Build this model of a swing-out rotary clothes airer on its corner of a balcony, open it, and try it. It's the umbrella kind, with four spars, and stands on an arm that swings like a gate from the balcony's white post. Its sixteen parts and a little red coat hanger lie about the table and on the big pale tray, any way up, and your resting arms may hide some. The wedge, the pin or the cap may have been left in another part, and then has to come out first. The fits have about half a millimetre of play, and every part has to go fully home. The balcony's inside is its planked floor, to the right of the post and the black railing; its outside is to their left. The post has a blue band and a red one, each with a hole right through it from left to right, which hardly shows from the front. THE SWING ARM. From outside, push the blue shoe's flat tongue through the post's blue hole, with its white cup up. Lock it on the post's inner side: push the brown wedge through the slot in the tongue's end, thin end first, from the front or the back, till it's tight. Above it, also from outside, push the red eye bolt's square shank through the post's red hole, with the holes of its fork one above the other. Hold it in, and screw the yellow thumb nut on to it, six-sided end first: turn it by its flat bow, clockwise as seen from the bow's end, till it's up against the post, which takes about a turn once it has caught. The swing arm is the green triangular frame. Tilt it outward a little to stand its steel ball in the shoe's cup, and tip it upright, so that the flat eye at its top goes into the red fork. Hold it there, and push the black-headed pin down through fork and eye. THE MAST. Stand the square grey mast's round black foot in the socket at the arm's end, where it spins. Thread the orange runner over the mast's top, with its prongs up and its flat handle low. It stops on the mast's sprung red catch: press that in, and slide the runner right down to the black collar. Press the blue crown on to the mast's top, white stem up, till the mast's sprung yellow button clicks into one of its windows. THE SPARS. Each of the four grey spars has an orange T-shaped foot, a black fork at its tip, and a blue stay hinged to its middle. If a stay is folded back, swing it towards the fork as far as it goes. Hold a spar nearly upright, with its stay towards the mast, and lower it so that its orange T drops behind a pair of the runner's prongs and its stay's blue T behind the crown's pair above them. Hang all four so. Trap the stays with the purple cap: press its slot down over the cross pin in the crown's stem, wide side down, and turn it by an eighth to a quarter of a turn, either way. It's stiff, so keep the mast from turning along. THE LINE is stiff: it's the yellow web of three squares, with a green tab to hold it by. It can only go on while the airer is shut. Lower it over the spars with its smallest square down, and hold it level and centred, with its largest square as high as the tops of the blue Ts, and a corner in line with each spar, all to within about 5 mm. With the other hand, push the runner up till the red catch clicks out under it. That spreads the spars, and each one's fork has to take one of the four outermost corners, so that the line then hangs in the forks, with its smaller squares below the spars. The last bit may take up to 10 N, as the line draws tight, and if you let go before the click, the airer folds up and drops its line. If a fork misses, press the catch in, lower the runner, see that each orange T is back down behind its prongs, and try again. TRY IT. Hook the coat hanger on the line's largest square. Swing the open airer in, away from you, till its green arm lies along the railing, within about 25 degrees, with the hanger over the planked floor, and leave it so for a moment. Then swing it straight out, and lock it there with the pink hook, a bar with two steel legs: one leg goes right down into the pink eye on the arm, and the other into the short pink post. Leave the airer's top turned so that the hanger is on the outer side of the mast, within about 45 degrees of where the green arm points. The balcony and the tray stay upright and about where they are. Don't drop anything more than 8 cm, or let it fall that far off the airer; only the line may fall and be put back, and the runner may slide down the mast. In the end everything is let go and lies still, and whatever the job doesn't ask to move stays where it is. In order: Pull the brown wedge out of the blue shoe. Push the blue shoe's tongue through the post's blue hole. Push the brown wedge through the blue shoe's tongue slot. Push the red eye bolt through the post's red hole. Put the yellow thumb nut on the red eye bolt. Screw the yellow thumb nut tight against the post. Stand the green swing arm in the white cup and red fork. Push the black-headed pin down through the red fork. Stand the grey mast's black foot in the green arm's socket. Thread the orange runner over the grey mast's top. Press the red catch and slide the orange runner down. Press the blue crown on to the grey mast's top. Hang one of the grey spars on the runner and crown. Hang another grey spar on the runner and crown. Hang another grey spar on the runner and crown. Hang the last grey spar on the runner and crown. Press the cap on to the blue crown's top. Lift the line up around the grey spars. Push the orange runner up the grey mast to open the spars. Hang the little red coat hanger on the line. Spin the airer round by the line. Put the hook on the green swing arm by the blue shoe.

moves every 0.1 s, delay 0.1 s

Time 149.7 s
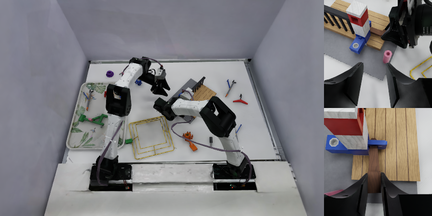C560 R536734388555547569580496439020 L513715401591533474472500404039

R498500498
hold
hold
hold
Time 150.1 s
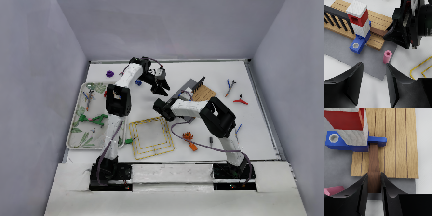C560 R535734387554547569580495440020 L513715401591533474472500404039

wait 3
R502500503500501501490
R503499505499501501490
R505498507
R505498509
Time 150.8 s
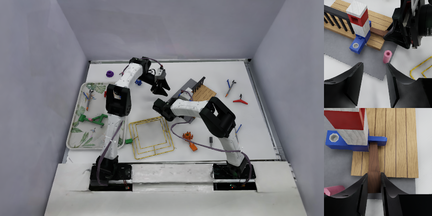C560 R535734387554548569580495441020 L513715401591533474472500404039

R507499510
R507498511
R507498512500501503490
R508498512500501503490
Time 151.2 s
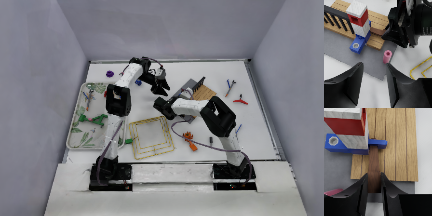C560 R536734389555548568580493441020 L513715401591533474472500404039

R507498511500501503490
R507499511501501503490
R507499511502502503490
R507498511503502503490
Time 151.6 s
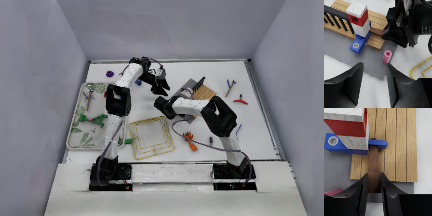C560 R536734389554550568581491442020 L513715401591533474472500404039

R507498511503502503490
R507499511503502503490
R507499510503502503490
R507499510504502502490
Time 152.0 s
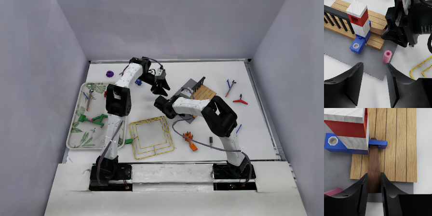C560 R536734389554551567581491442020 L513715401591533474472500404039

R507499510504502502490
R507499510504502502490
R506499510504503502490
R506498510504503502490
R507499510504503502490
R504497506504503502490
R501497503504502503490
R500497501504502503490
R502496503504502502490
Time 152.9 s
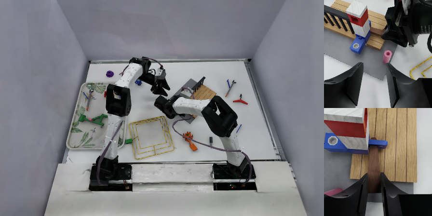C560 R536734389553551567581491443020 L513715401591533474472500404039

R503496504504502502490
R504496506504502501490
R505496507504502501490
R506495509504502502490
R507496510504502502490
R508496511504502502490
R509496512504502502490
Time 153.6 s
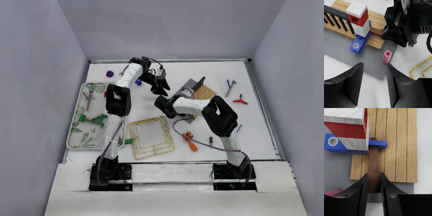C560 R536734389553552567581491442020 L513715401591533474472500404039

R509496512504503502490
R509496512505503501490
R509496512505503501490
R509496512505503501490
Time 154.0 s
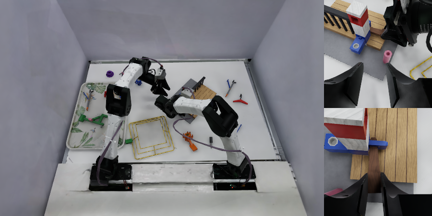C560 R536734389553553567581491443020 L513715401591533474472500404039

R509496512505503501490
R509496512505503501490
R509496512505503501490
R509496512505503501490
R509496512505503501490
R509496512505503501490
R509496512505503501490
R509496512505503501490
R509496512505503501490
R505495508506503504490
R502493504506503506490
R500493502507502508490
R500493502507502508490
R500493501506502506490
R498493501505502505490
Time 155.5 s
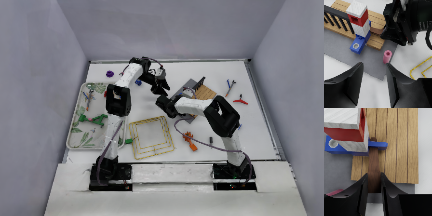C560 R537734389551553568581495442020 L513715401591533474472500404039

R500495501504501503490
R502498502503501501490
R502498502503501501490
R503498503
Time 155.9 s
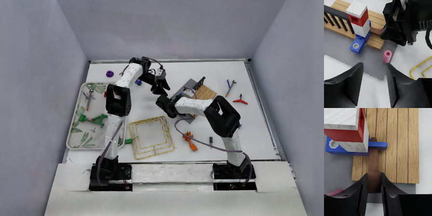C560 R537734389551553568581497441020 L513715401591533474472500404039

R504498504
R504498504
R505498504502501499490
R505498504
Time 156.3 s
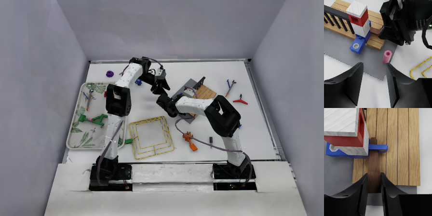C560 R537734391551553567580498441020 L513715401591533474472500404039

R504498503
R503498502
R503498502
R502498502
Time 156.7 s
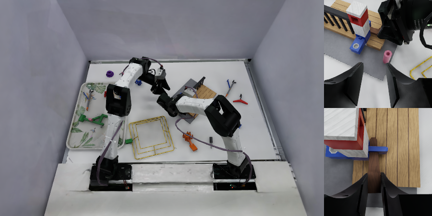C560 R538734391551553567580498440020 L513715401591533474472500404039

R502498502
R502498501
R502498501
R502498501
R502498501
R502498501
R502498501
R502498500
R501498500
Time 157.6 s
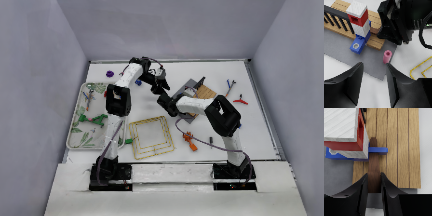C560 R538734391552553568580498440020 L513715401591533474472500404039

R501498500
R501498500
R502499501
R502500502
R503499503
R504498504501500498490
R505497505
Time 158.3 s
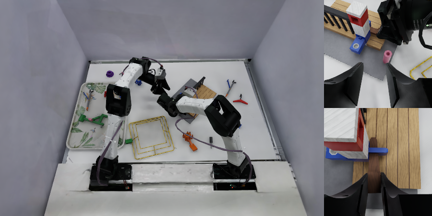C560 R538734391552552568580498440020 L513715401591533474472500404039

R506496506502501498490
R507496507503501498490
R508495508504501498490
R508495508504501498490
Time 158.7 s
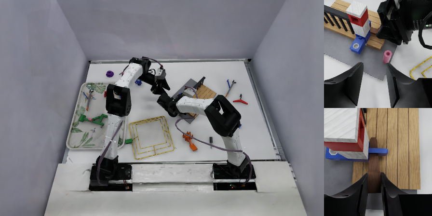C560 R538734392552552568581497441020 L513715401591533474472500404039

R507494508503501499490
R507494507502502499490
R507494507502502499490
R505496505501501499490
R503497503500501500490
R501499502499500500490
R500499501498500500490
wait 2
R499499502
R499499502
R499499502
R499499502
hold
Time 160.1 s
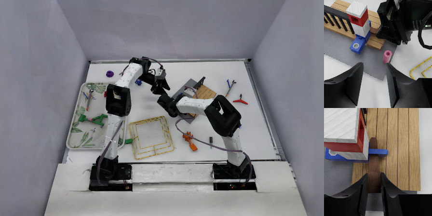C560 R538734392552551568581497441020 L513715401591533474472500404039

hold
hold
hold
hold
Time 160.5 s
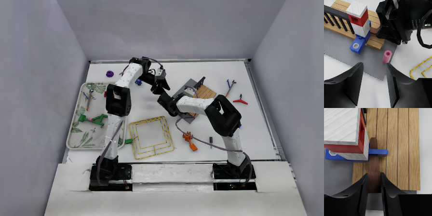C560 R538734392552553568581497441020 L513715401591533474472500404039

hold
R500500501501500500516 L486499506500495505500
R500500501501500500516 L472497512500490510500
R500500501501500500515 L474497511500491510500
R490496490 L465496518502487513500
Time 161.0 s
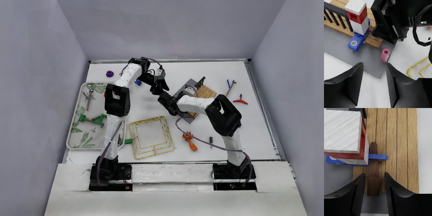C560 R540732394553550568580495440034 L510714401591535476475497403039

R479490480498498504500 L461501519501485515500
R477489479498498505500 L467507514499487514500
R478482472497498505500 L465509517499485515500
R483477467496500505500 L463511518499483516500
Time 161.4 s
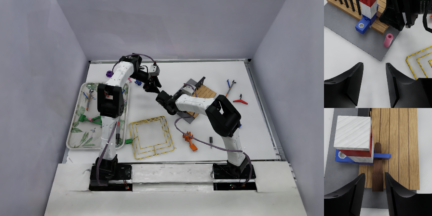C560 R536729393552550569581497441034 L500712405589543487488495401039

R486477469496500505500 L467512515498485515500
R502473473492499509508 L465509516499483514500
R519474476488497512508 L464508518499482514500
R529478479485496513506 L465509515499483513500
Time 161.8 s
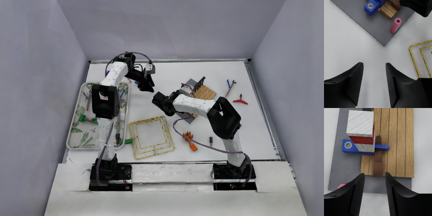C560 R534722388550551569582497443039 L490714408585552498503491400039

R534483479483491514507 L461507517499481513505
R529489480483486515507 L458508517499479514505
R517501479484485513505 L464508514499481512500
R512498480487480514508 L460506515500479512500
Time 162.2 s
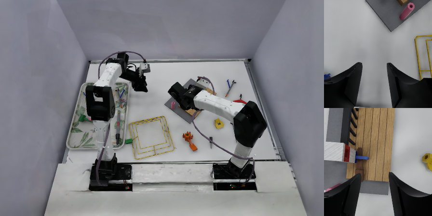C560 R549711385544562565583499445048 L480715410579560509520489403043

R510496481489476515507 L457505516500477513500
R513496478492471514511 L451505516500473513500
R513490480497469515507 L447504517500471513500
R506489482503467513510 L446503516501470512500
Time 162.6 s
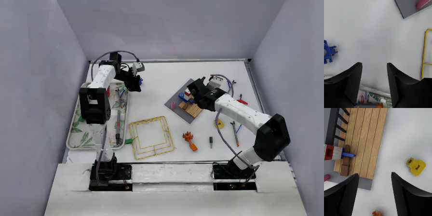C560 R560706380529569566591503458058 L468716411570567522540488409043

R500491484505465510506 L447502516501469511500
R496494486508465507509 L448502513501469511500
R494494488511466505505 L447501513502468510500
R492494489513467503508 L448503511503468509505
